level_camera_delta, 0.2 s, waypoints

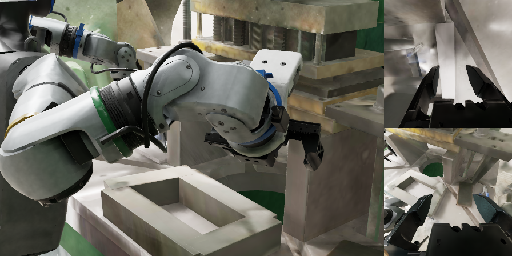R 96 235 589, 35 60 72, 90 1 -44, 82. L -110 388 1073, 20 97 -15, -81 8 -57, 51. Camera 421, 0 32 95, 100 0 0

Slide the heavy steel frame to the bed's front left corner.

R501507507498500500500 L501489483499503497501
